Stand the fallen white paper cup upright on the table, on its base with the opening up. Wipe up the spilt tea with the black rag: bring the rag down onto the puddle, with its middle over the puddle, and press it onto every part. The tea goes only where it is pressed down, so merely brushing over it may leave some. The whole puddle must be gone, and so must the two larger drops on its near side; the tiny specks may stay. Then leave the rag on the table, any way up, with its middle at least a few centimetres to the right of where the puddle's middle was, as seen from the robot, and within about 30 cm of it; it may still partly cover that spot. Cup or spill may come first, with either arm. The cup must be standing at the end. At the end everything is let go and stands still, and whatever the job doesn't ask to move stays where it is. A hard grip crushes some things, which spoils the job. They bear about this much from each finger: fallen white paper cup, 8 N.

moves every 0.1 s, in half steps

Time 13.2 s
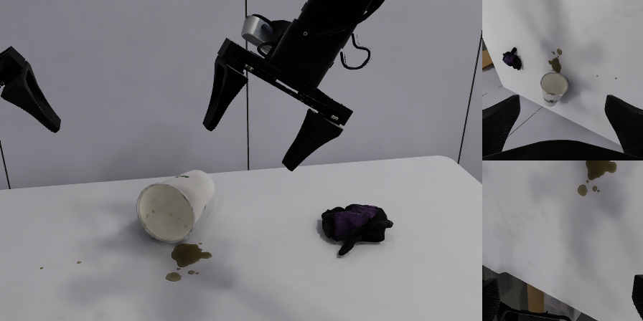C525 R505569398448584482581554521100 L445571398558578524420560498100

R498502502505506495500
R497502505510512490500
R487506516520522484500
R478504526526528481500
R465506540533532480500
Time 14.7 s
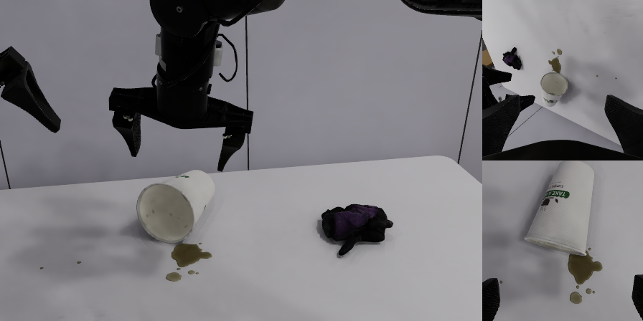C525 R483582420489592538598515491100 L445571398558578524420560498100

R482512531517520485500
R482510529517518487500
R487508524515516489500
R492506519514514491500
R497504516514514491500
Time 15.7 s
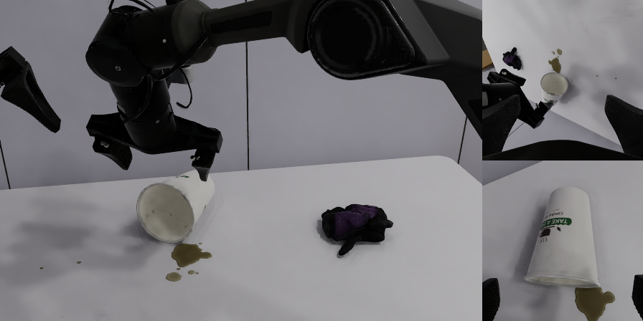C525 R479589427509585553597505475100 L445571398558578524420560498100

R501492504507504497500
R502490502
R502488502
R502490502
R500490502
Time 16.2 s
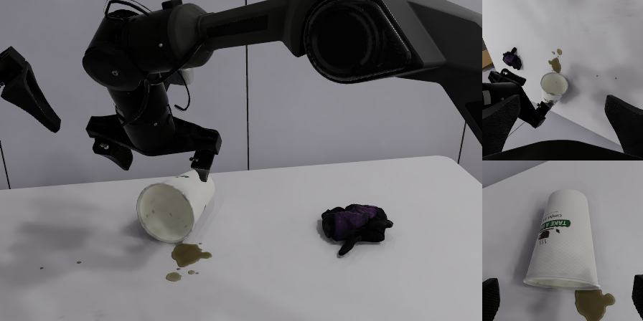C525 R479589427510584554597504475100 L445571398558578524420560498100

R500490500
R500492500
R500494500
R500494502
R500494502
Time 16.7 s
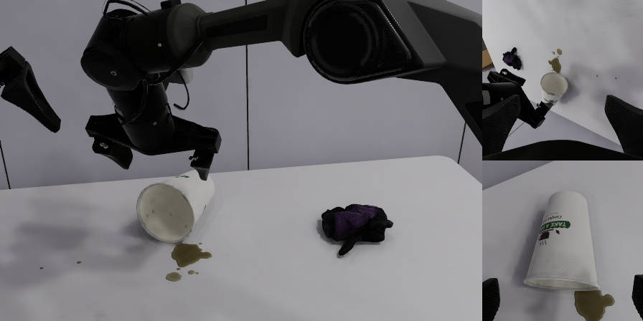C525 R479589427511583554597504474100 L445571398558578524420560498100

R500496500
hold
hold
R499526514498504498500
R499552526497508495500
R501550525497508495500
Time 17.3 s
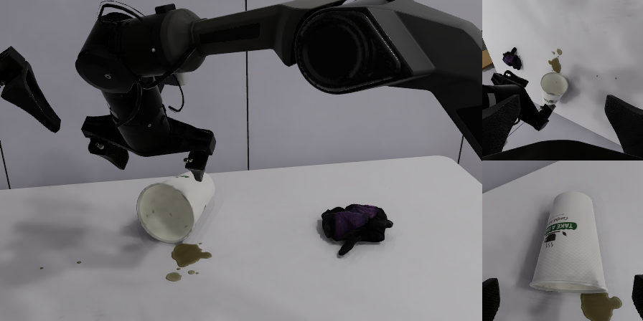C525 R477591429511583555596504473100 L445571398558578524420560498100

R507564526495508493500
R511564529495510493500
R509552524497508495500
R512550521497506495500
R511546518497504495500
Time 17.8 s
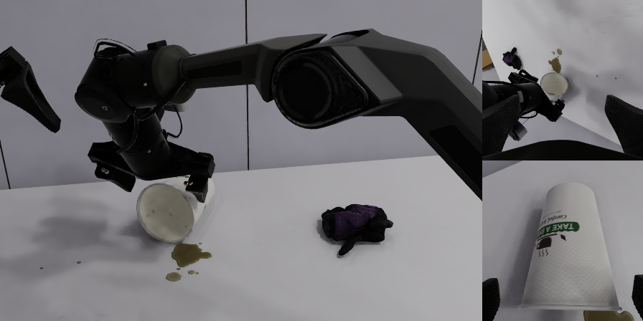C525 R478601433517583553595500470100 L445571398558578524420560498100

R509544518496504497500
R509538516
R510532512
R508528512
R506528511
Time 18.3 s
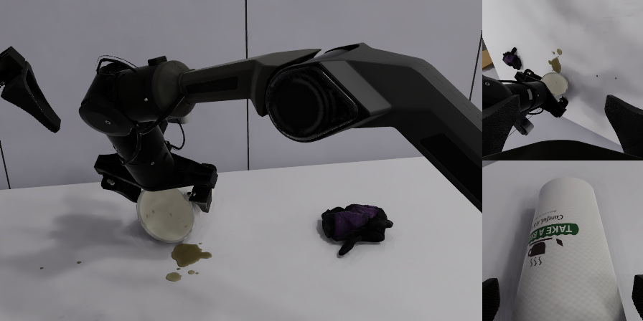C525 R479605435519584551595498468100 L445571398558578524420560498100

R506530511
R504532513
R504532513
R504526511
R502518509
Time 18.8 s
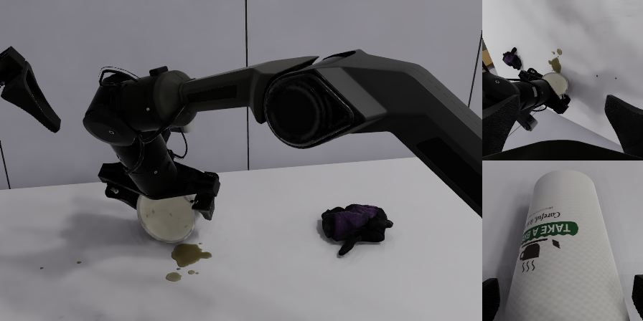C525 R480609435520584551595498467100 L445571398558578524420560498100

R500512508
R503512507
R503512507
R503512507
R503512505
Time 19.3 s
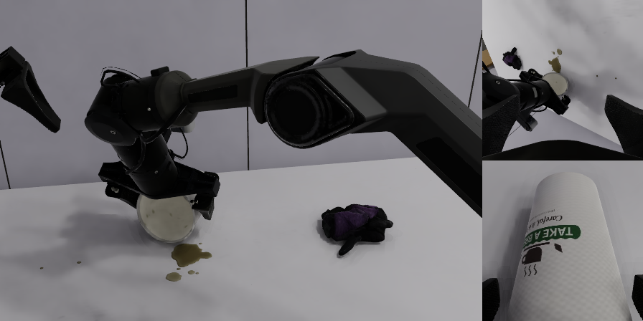C525 R480609436519584551595499468100 L445571398558578524420560498100

R502510502
R502508500
R500504500
hold
hold
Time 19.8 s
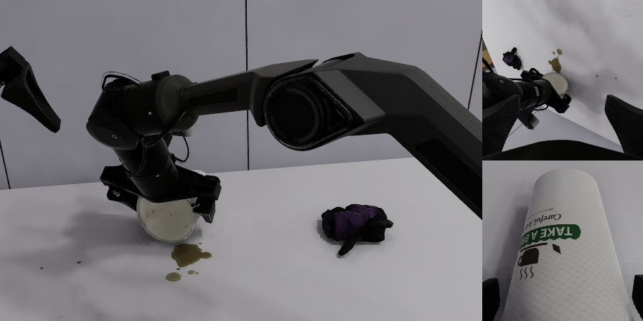C525 R480610436519584551595498468100 L445571398558578524420560498100

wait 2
R500498500500500498495
R500498500500500498495
R500498500500500500495
R500498500502500500495
R500498500502500500495
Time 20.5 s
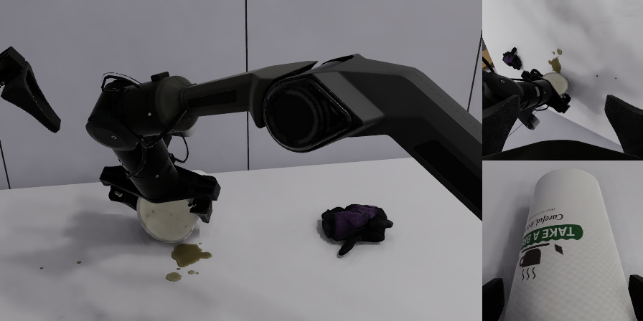C525 R480611437519584551595498468092 L445571398558578524420560498100

R500498498500500500495
R502498498500502500495
R502498498500502500495
R500498500500500500495
R500498500500500500495
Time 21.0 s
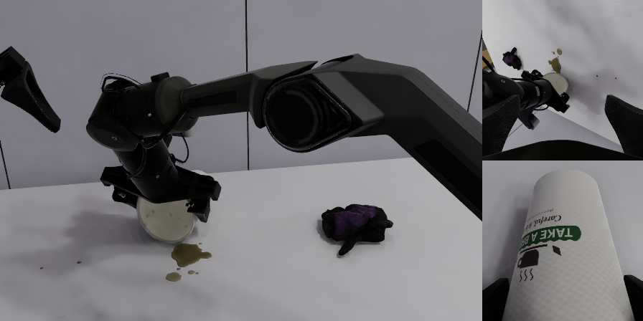C525 R480611437519584551595498467084 L445571398558578524420560498100

R500498500500500500495
R500498500500500500495
R500498500500500500495
R500498500500500500495
R502486500497494495509
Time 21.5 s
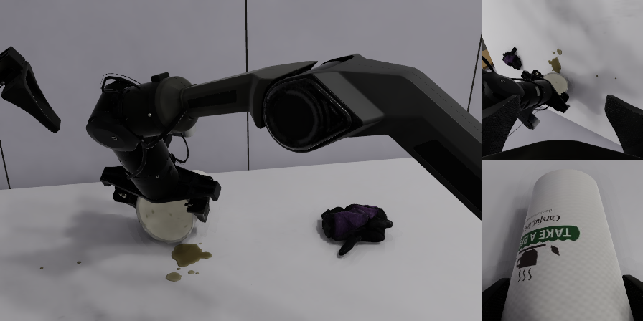C525 R480611437519584551595498468082 L445571398558578524420560498100

R506474501493488493500
R511466504489476485500
R517462505485470481500
R525464509486464479500
R531468510484460476500
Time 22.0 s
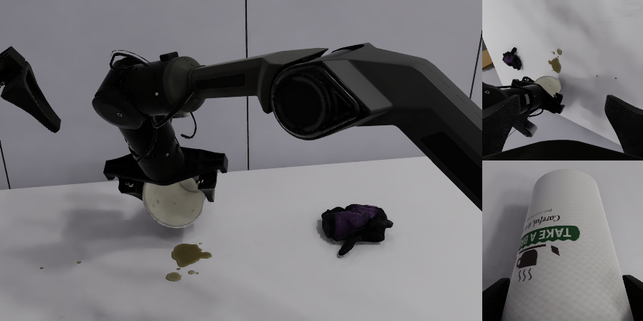C525 R482606438519585549598487484082 L445571398558578524420560498100

R538472512484458476500
R542478513484458476500
R546480513484458476500
R548482516486458477500
R549482518487458475500
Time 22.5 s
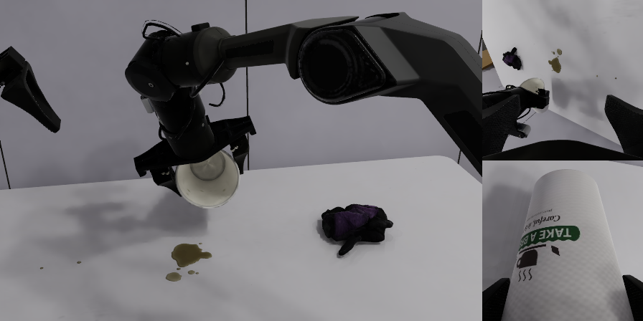C525 R492600440522586546594469513082 L445571398558578524420560498100

R553484521487458475500
R556484524485460473500
R558486524485460473500
R562486525485462473500
R565488521483462472500
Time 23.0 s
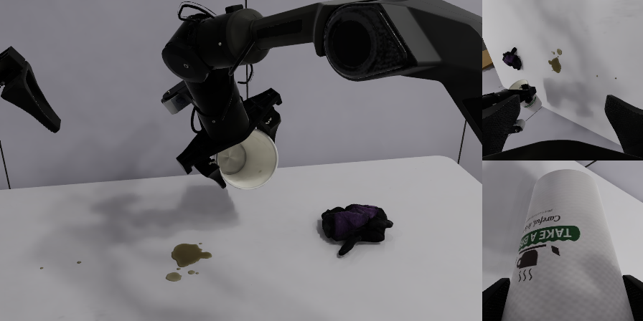C525 R506597446527586543577454544082 L445571398558578524420560498100

R567490524484462470500
R569490524484462470500
R570490526484464470500
R572490527484464468500
R574488527484464468500
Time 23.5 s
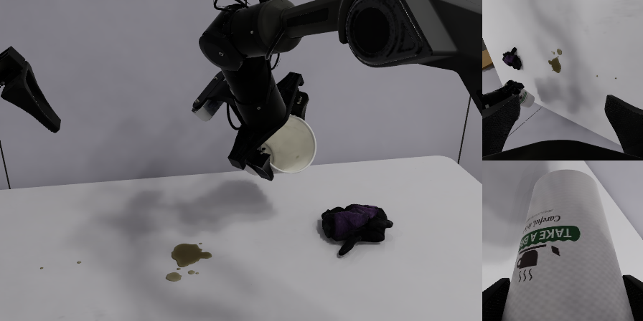C525 R521595451533585541552447567082 L445571398558578524420560498100

R574488527482464466500
R574490527482464466500
R572490527482466466500
R572490527480466465500
R573490525478468465500
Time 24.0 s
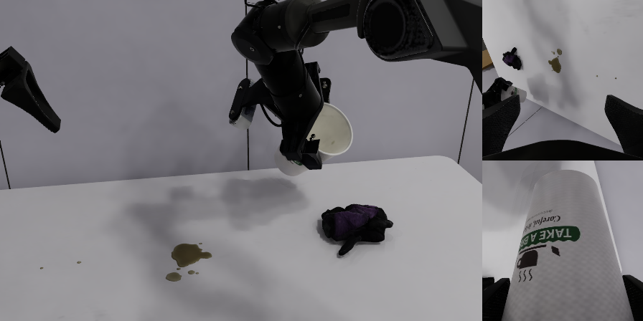C525 R535593457541582540522449583082 L445571398558578524420560498100

R571492524478468467500
R569496524478468467500
R567500524476468467500
R565502523476466467500
R561502522478466467500
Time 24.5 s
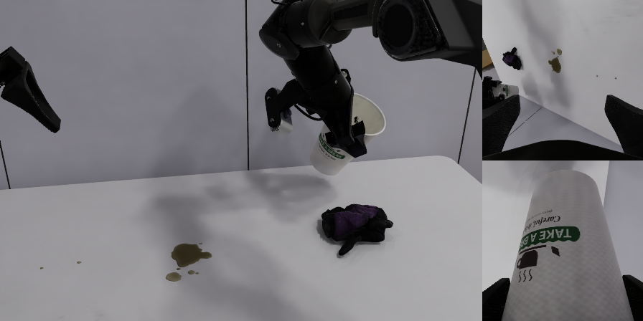C525 R548591461548578539494458591082 L445571398558578524420560498100

R557502522480464469500
R536504515486474479500
R532506513485474481500
R528504514487472481500
R524502513489474484500
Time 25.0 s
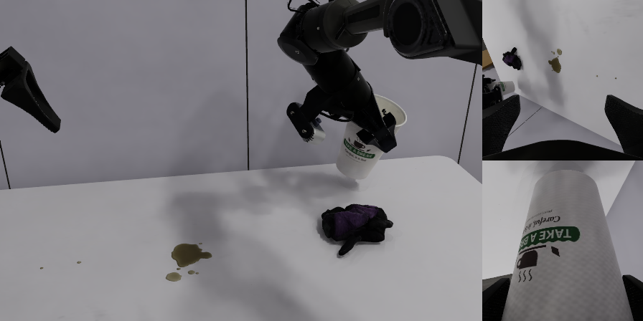C525 R558592464554574540468474591082 L445571398558578524420560498100

R524498513489476482500
R520494514491476484500
R518494512489476484500
R513496509492482488500
R513496509491480486500
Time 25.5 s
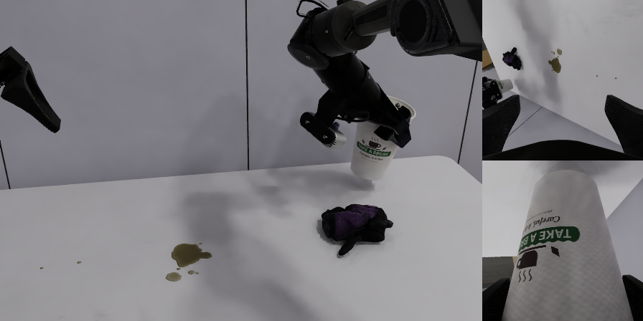C525 R562591466556572542453485587082 L445571398558578524420560498100

R513496509489474484500
R513496509489474484500
R511496508488470479500
R509496508486468477500
R505496507489476482500
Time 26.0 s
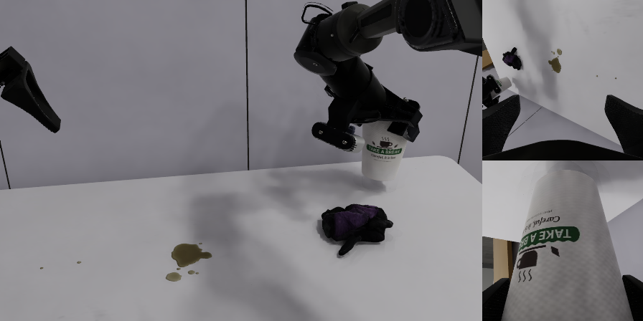C525 R564591467556569546438497578082 L445571398558578524420560498100

R501496506496486491500
R499496504498494498500
R499498504
hold
hold
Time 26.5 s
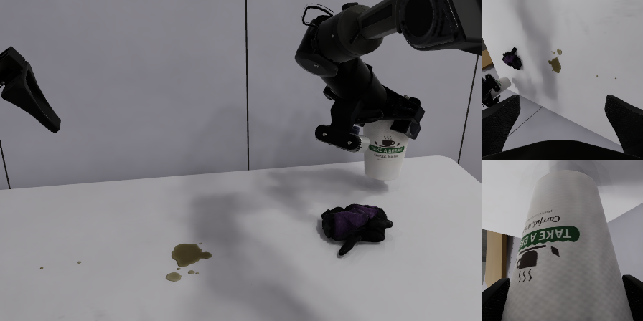C525 R564591467556568548433502575082 L445571398558578524420560498100

hold
hold
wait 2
R500508500
R500518500
R500524500
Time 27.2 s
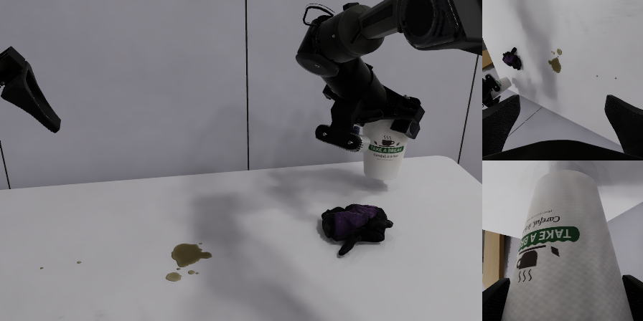C525 R564591468555568549433501574082 L445571398558578524420560498100

R500528498
R501528496
R503532496
R503534496
R503536496
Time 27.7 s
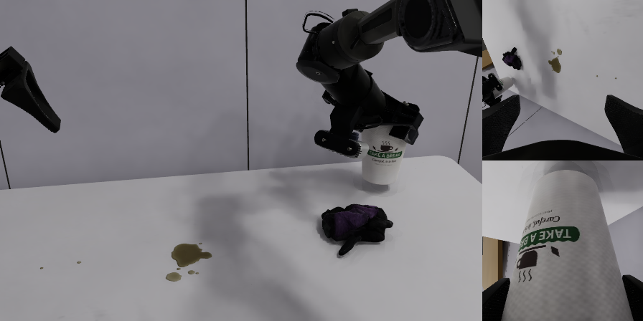C525 R564594468554568549433500574082 L445571398558578524420560498100

R503530496
R503524496
R503520496
R503518496
R503518496
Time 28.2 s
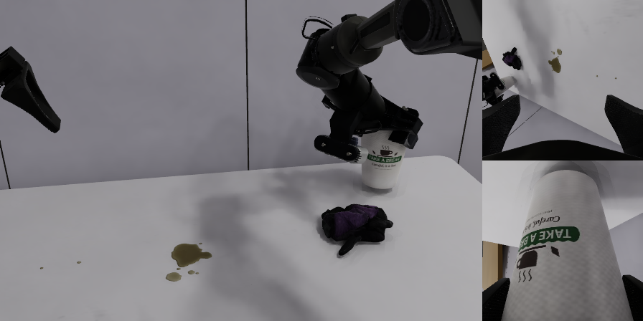C525 R564596468555568549433501574082 L445571398558578524420560498100

R503516496
R501510496
R500504498
hold
hold
hold
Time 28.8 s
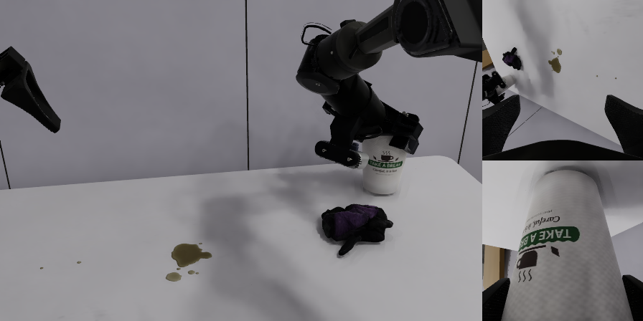C525 R564597467555568548433502574082 L445571398558578524420560498100

R500500500500500500518
R500500500500500500518
R500500500500500500510
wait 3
R486482487
R471466474
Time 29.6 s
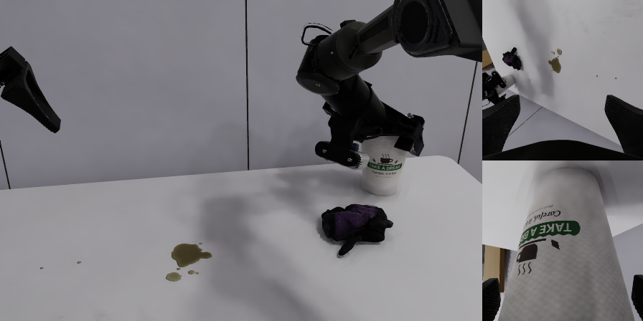C525 R564597467555568548433502574099 L445571398558578524420560498100

R457450461497504505500
R447434451495510513500
R450446443489518524500
R457460440485522532500
R462476435483524535500
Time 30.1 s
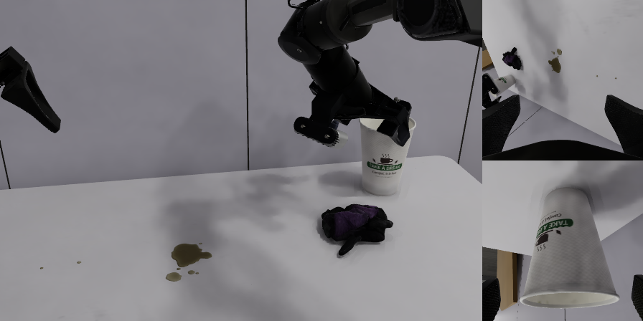C525 R556589458551576540440498580099 L445571398558578524420560498100

R463488431480526537500
R464496427482526537500
R464500425482524539500
R466506424482526539500
R470510425480526537500
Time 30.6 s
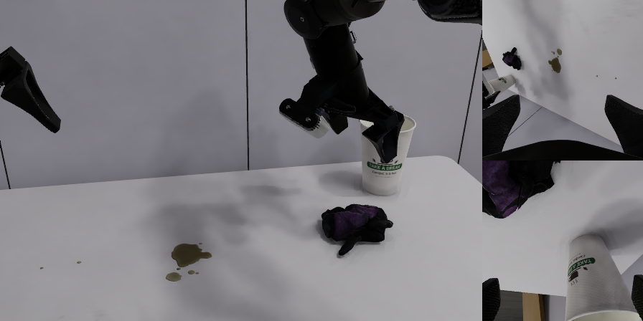C525 R549590445535591523454495589099 L445571398558578524420560498100

R480508445485520525500
R483506452485518524500
R484504456487518524500
R486504456487518524500
R488500467491514516500
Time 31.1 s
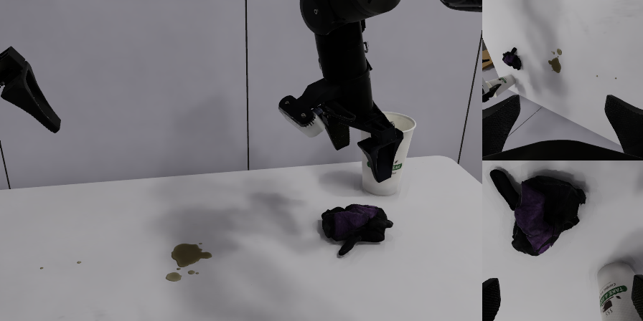C525 R546593436524596511466498594099 L445571398558578524420560498100

R489498473493512517500
R489498475492512519500
R489498475492512519500
R486498479494512521500
R485496483495510517500
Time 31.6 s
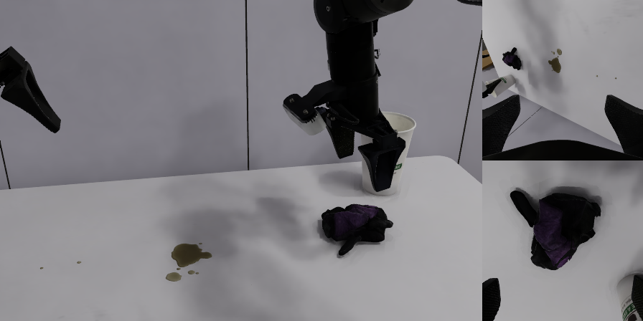C525 R546594432517598505473500596099 L445571398558578524420560498100

R485496485491514525500
R485496485488518530500
R488494487491514527500
R489492492496508518500
R489492494498502508500
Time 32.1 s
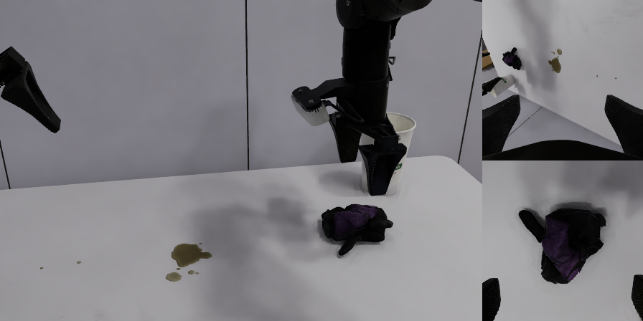C525 R545595430504600498483503598099 L445571398558578524420560498100

R488492498
R490490498
R490490500
R490492500
R492492498
R496494499
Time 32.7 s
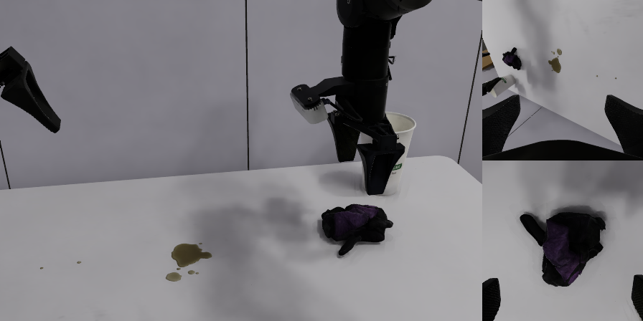C525 R544594430502600498483503599099 L445571398558578524420560498100

R498496500
hold
hold
hold
R506528499509490504487
R510552500515482505487
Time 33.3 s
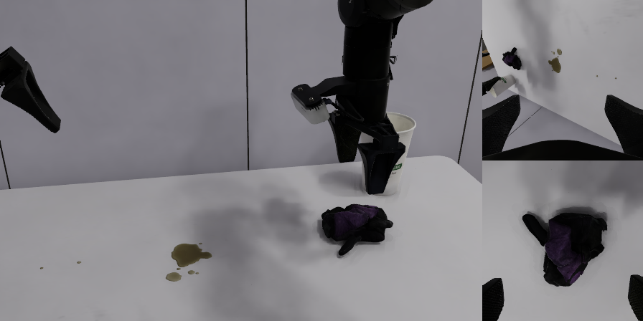C525 R544595429501600499480501598091 L445571398558578524420560498100

R508554502517482505493
R507554507512490502500
R507546507506498501500
R505544505
R506542501
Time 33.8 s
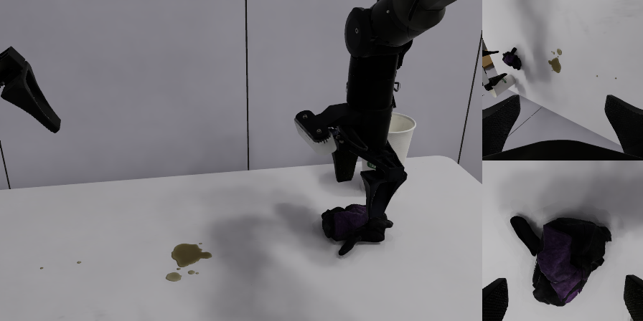C525 R544603430499600506474494596087 L445571398558578524420560498100

R506542499
R507540497
R507538497
R507536497
R507536497
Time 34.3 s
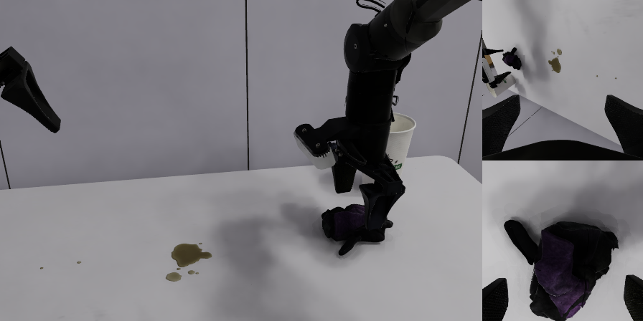C525 R544607430499600506474494596087 L445571398558578524420560498100

R507536497
R507532497
R507526497
R507520495
R507518495
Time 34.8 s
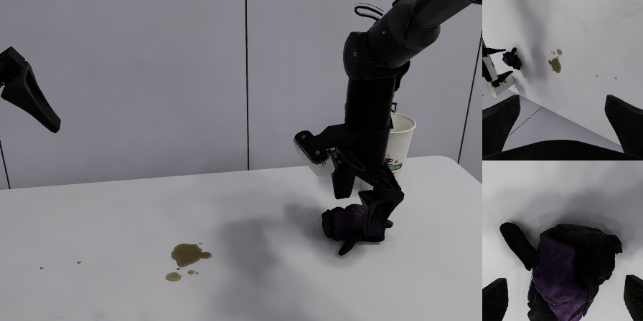C525 R544610430499600506474494596087 L445571398558578524420560498100

R507518495
R505514497
R502510498
R502504498
hold
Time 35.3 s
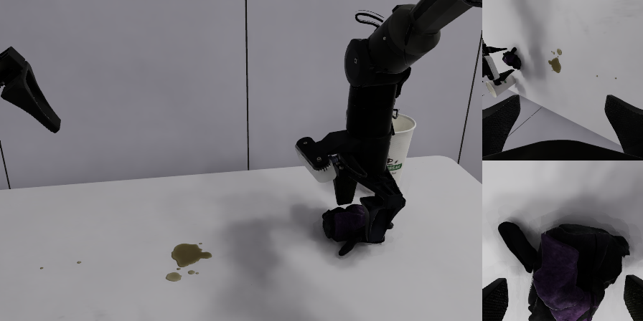C525 R545612429499600505474495596087 L445571398558578524420560498100

hold
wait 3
R500500500500500500494
R500500500500500500494
R500500500500500500489
R500500500500500500489
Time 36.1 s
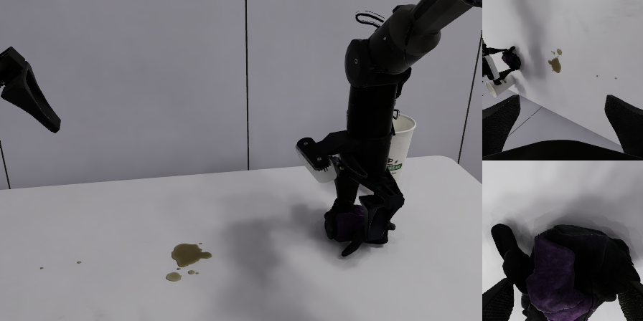C525 R545612429499600505474495596076 L445571398558578524420560498100

R500500500500500500489
R500500500500500500489
R500500500500500500489
R500500500500500500489
R500502500500500500489
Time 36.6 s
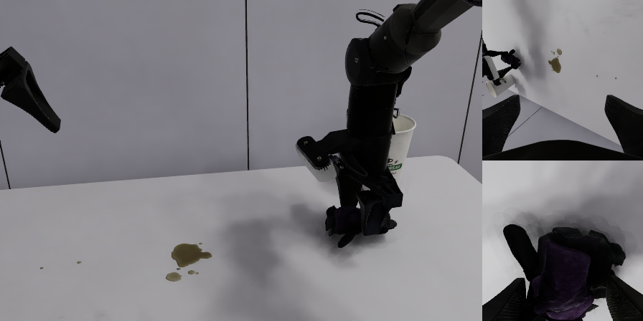C525 R545611429499600506474494596058 L445571398558578524420560498100

R500502498500500500489
R500502498500500500489
R500502498500500500489
R500500498500500500494
R500500498500500500494
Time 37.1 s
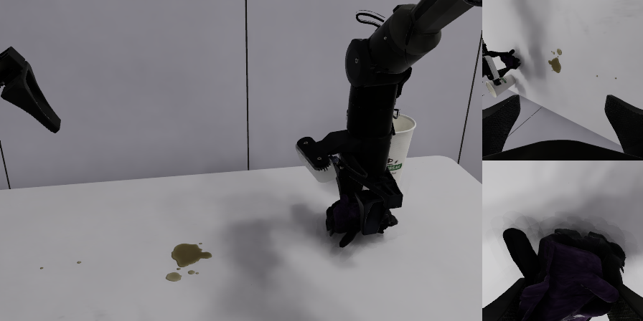C525 R545611429499600506474494596055 L445571398558578524420560498100

R498484498500500500494
R496468497500500500505
R484448497
R470430496
R473438503
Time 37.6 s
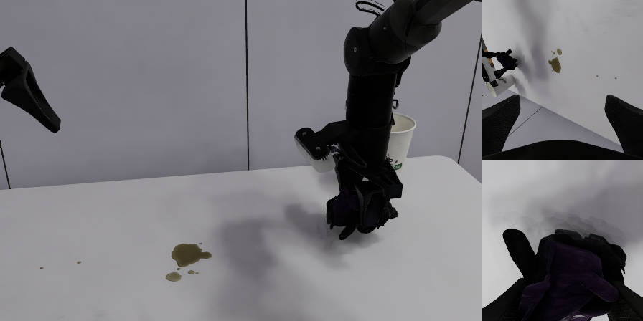C525 R544607429499600505475495597055 L445571398558578524420560498100

R479456504
R489472504
R493480505
R493480505
R493480505
